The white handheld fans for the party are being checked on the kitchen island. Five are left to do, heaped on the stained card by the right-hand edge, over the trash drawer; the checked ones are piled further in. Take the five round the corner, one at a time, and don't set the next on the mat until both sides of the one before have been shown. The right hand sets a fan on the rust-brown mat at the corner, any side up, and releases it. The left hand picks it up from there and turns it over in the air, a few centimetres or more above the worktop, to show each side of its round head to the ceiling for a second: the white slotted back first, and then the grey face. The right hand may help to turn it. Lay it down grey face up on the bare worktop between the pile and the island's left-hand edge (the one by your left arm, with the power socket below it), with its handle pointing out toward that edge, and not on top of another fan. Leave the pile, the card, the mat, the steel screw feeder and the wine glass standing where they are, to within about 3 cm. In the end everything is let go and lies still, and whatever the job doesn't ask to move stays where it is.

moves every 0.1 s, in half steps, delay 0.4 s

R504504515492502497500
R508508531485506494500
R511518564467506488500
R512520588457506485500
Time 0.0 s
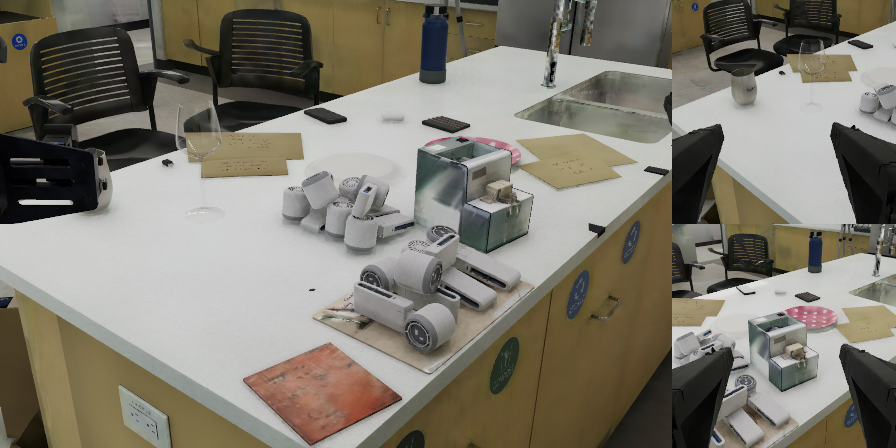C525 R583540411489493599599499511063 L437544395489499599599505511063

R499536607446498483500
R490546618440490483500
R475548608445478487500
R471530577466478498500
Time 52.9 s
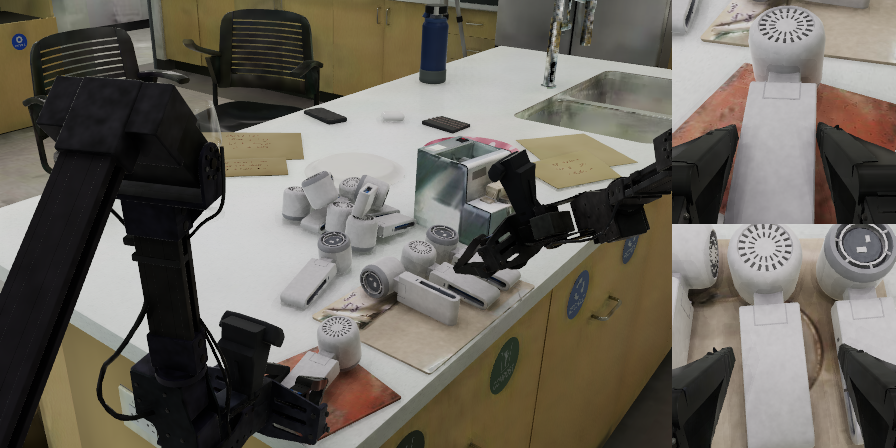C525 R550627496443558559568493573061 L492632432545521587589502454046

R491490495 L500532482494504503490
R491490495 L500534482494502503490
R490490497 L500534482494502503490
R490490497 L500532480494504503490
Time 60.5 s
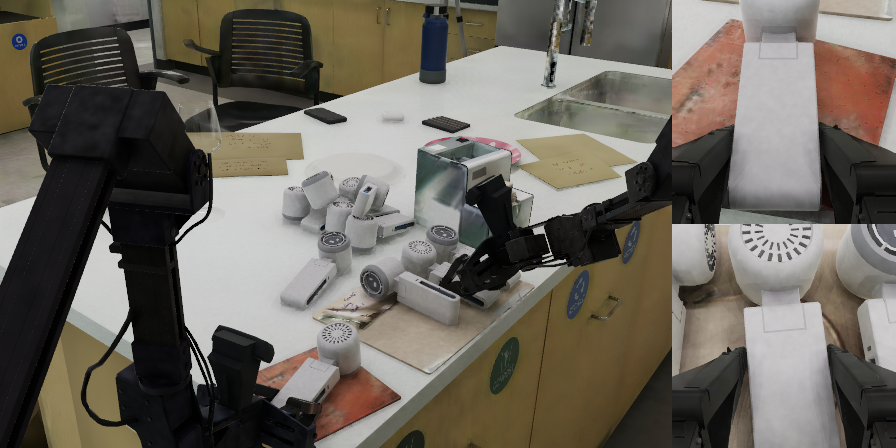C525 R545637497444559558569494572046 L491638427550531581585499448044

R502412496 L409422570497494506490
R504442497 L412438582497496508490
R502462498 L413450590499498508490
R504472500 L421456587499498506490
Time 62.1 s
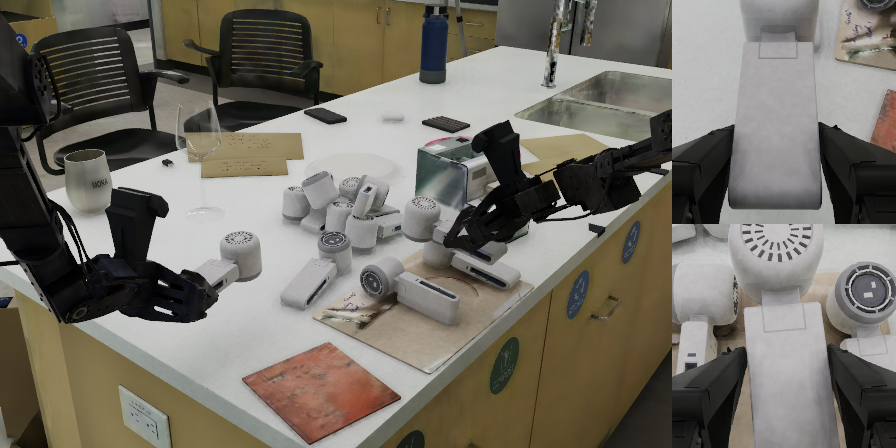C525 R545616496444559558568493573046 L458615452545542579588498452044

L499488512
L499492508
L500494504
L500496504
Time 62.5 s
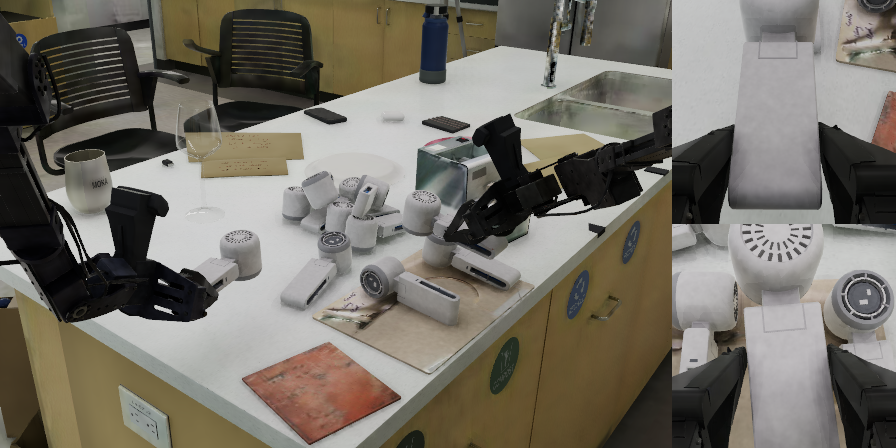C525 R545615496444559559569493572046 L457614453544541580588499452044

L500496504
hold
hold
hold
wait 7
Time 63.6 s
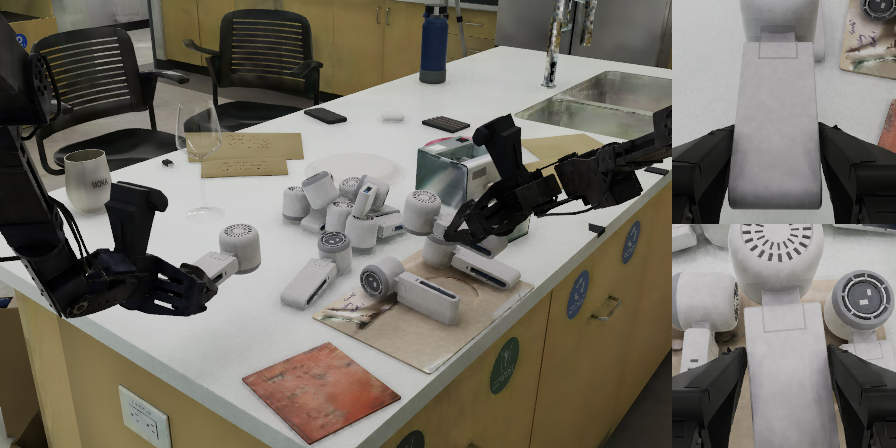C525 R544615496444558559569493572046 L457613454544540580588499452044

R489500507500506500490 L496498503505498509490
R478496512502510502490 L493496507508498515490
R457490521505520505490 L482492512516498534490
R428484528509526507490 L478492516522498549490
R404482525511536509490 L471484521531496564490
R391482521511544511490 L465478526535494575490
R389492505506552515490 L458472531542494586490
R388500491504558515490 L452472535545494594490
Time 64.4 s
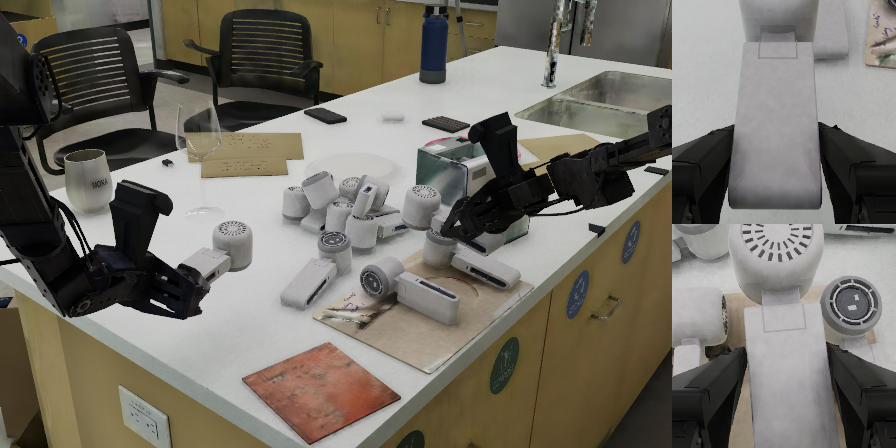C525 R541613499451556567577493563046 L453613456535540585587521454044

R396516461501562512490 L447476536548492602490
R401526436494566513490 L445474540552492607490
R409536403493566511490 L445470542555494611490
R418540379489566507490 L444468544557496614490
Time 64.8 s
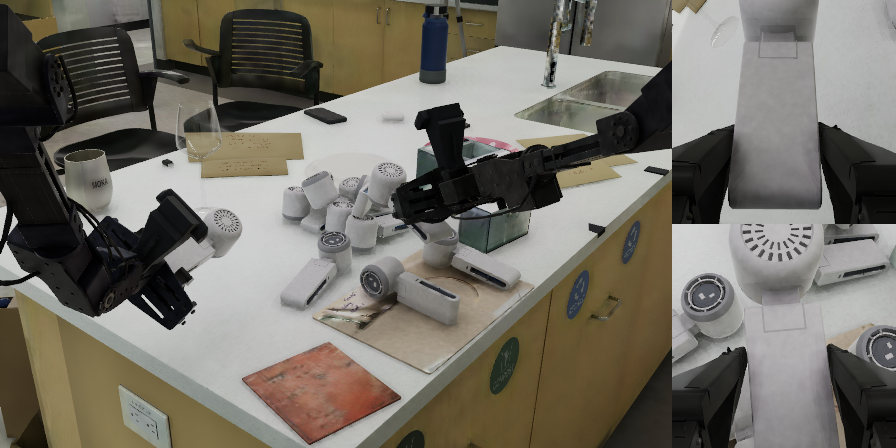C525 R523607501469547583593497536046 L445608462515529594559574468044

R431542355488564501490 L443468541555498613490
R441542338486560496490 L437470537555500613490
R456540332487554490490 L444472534553502609490
R466538329488548486490 L450474530550504605490
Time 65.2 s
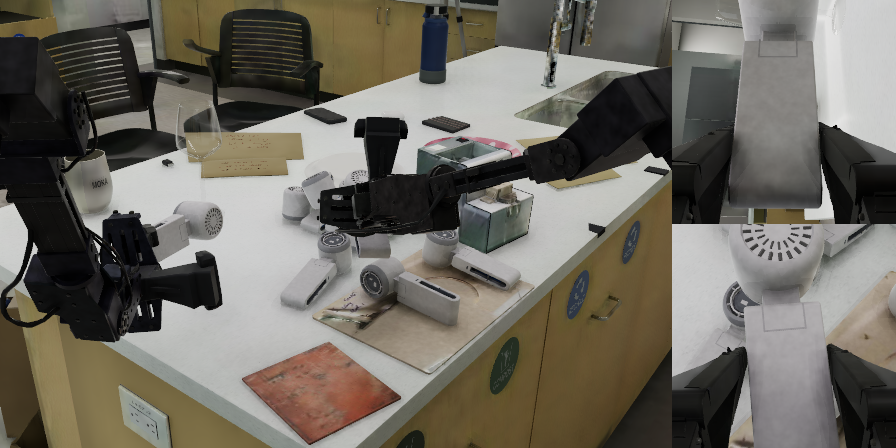C525 R510609489498550587600506500046 L438605469502505600501600495044

R478538346490540485490 L460478528545506598490
R486542363492534485490 L467478526541508592490
R492554400493524487490 L473482521535508577490
R496564431497516488490 L478484519530506566490
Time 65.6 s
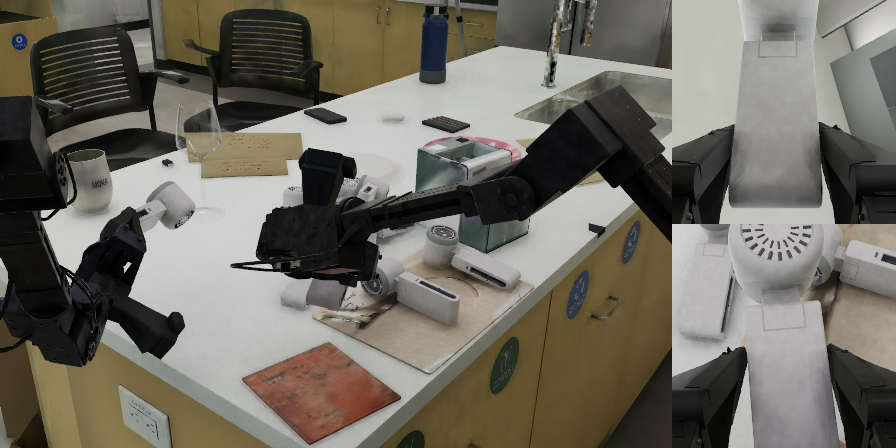C525 R501614461529557577593503463046 L428600476510475596435572525044

R500554466499506490490 L484486514521504547490
R501540488503502492490 L491488509514504534490
R500526500503500494490 L495490505508502519490
R502520502503498494490 L498490504505500509490
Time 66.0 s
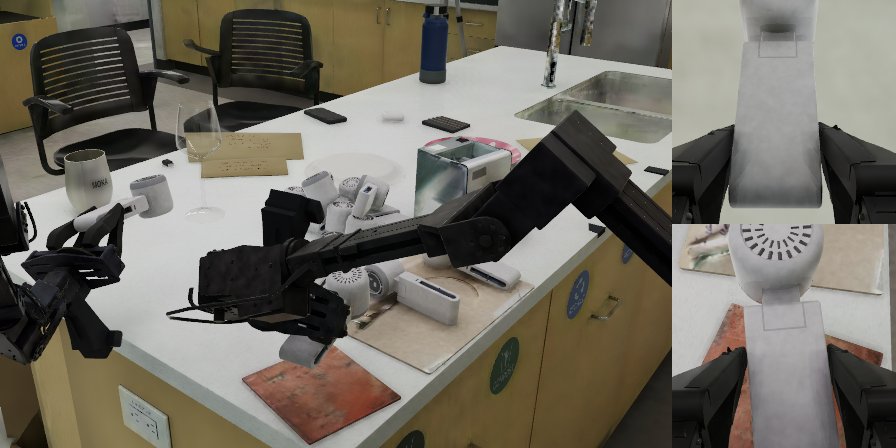C525 R498621436547560565583494444046 L421598481533464587410516540044

R500514500505498495490 L496490502
R500514500505498495490 L498492502
R502514502503498494490 L498490502
R502514502503498494490 L498488502
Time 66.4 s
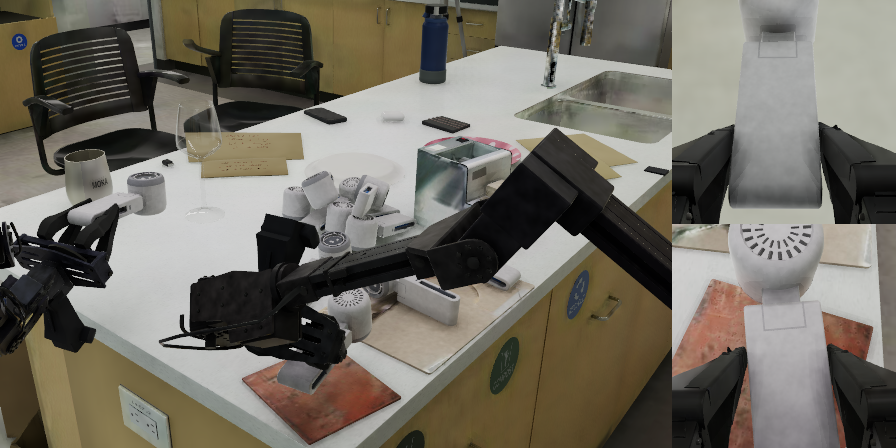C525 R498624435549560563582493443046 L420598482539464585410502543044

R500514500503496494490 L498490500
R500514502503496494490 L498490500
R502514502503498494490 L498490500
R502512500503498494490 L498490500
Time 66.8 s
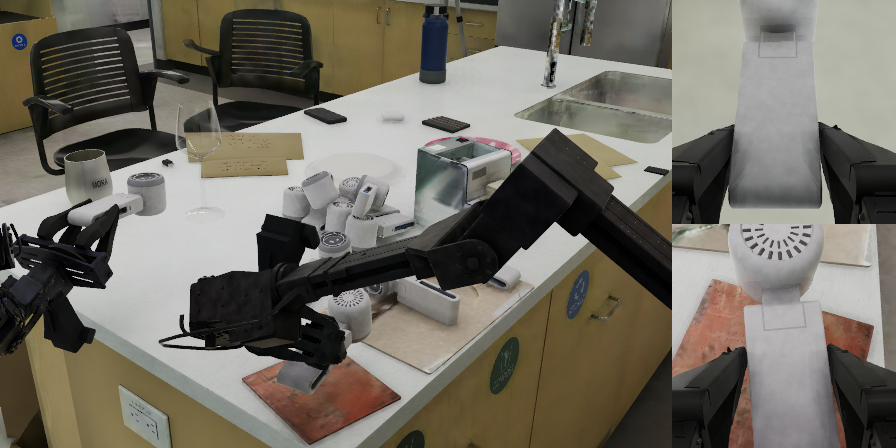C525 R498624435549560563582494443046 L420598482539464585410502543044

R502512500503498494490 L498490500
R502512502505498495490 L498490500
R502512502505498495490 L498490502
R502512502503496492490 L498492502
R502512502503496492490 L500494504498500502490
R502512502503496492490 L503496508496500503490
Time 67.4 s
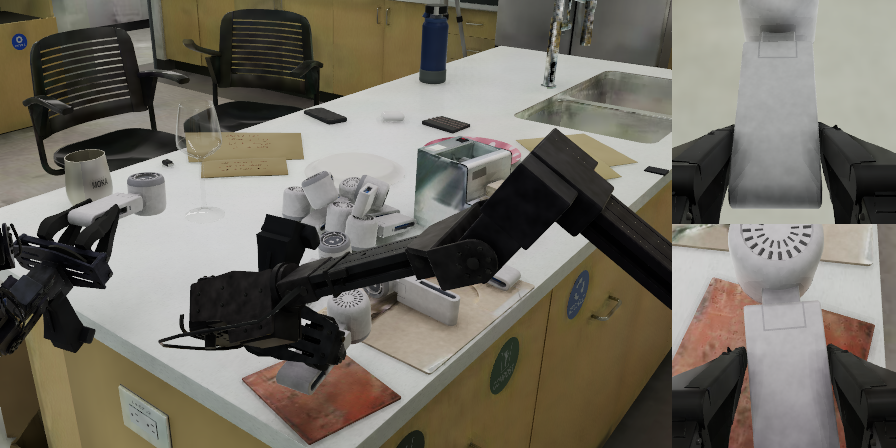C525 R498625435549560563582494443046 L420598482539464584409501542044

R502512502503496492490 L513504530476500513490
R502512502505498495490 L524510551459500521490
R502512502505498495490 L536516571446500530490
R502512502503496492490 L546522584439502535490
R502512502503496492490 L554532585446502534506
